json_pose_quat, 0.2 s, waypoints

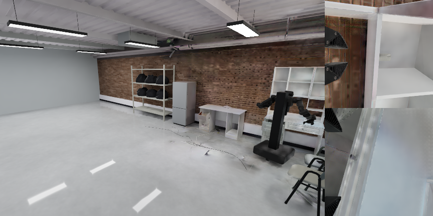R 250 -354 33, 63 38 -68, 52 -85 0, 108. L 406 364 421, 94 2 33, 1 -100 1, 27. Camera -3850 -1352 1109, 53 82 -23, 84 -54 0
{"right": {"position": [0.250, -0.354, 0.033], "rotation": [0.109, -0.882, -0.248, -0.386], "gripper": 0.108}, "left": {"position": [0.406, 0.364, 0.421], "rotation": [0.003, -0.577, -0.008, -0.817], "gripper": 0.027}}

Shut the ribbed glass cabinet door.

{"right": {"rotation": [0.109, -0.882, -0.247, -0.386]}, "left": {"position": [0.358, 0.418, 0.423], "rotation": [-0.024, -0.574, 0.016, -0.818], "gripper": 0.012}}
